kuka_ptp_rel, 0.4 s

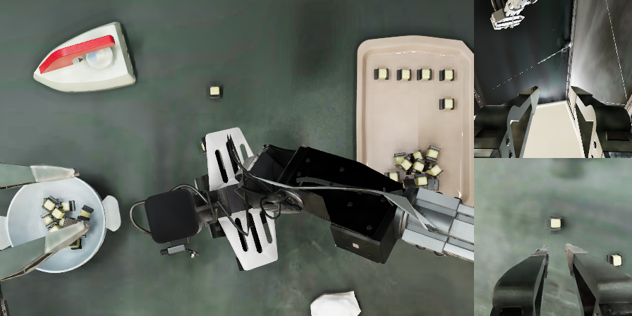R joints -21 27 3 24 40 -53, 143 41 60, -12 44 -89, 96 26 0, 22. L joints 36 -29 58 30 -53 -26, 148 130 367, 19 -93 33, 98 20 0, 42. Camera 145 7 861, 7 0 -100, -1 -100 0

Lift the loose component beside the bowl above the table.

R: PTP_REL {A1 0.04, A2 0.15, A3 -0.22, A4 -0.06, A5 0.08, A6 0.10}
R: GRIP(22.7)
L: GRIP(42.0)
